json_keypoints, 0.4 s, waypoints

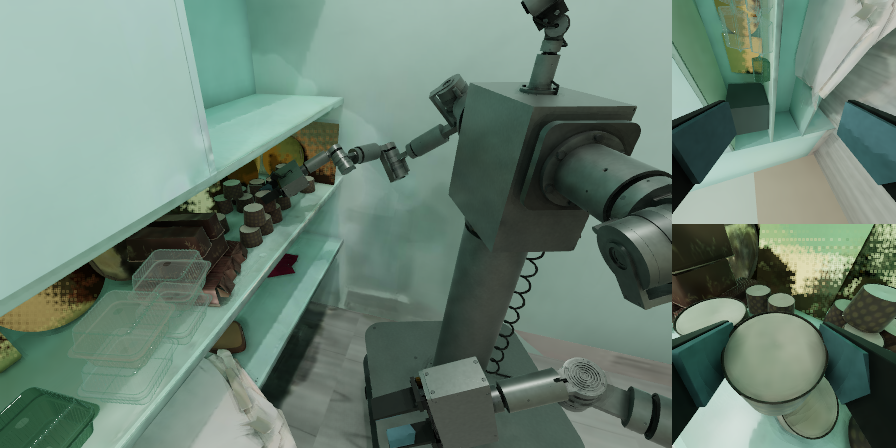R 648 -341 118, 85 23 -47, 27 -96 0, 61. L 348 417 95, 94 2 -33, -33 -1 -95, 82. Base. Head -33 40. Camera 437 693 609, -3 -86 -51, -100 3 0
{"right": {"points": [545.2, -369.5, 173.5, 636.9, -302.7, 117.3, 658.3, -380.3, 117.7]}, "left": {"points": [235.0, 415.0, 133.9, 331.8, 416.3, 46.5, 365.1, 417.7, 142.9]}, "base": [0.0, 0.0, 0.000], "head": [-0.581, 0.703]}

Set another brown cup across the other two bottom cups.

{"right": {"points": [545.8, -369.8, 163.5, 635.6, -296.8, 106.8, 660.5, -387.0, 107.5]}}
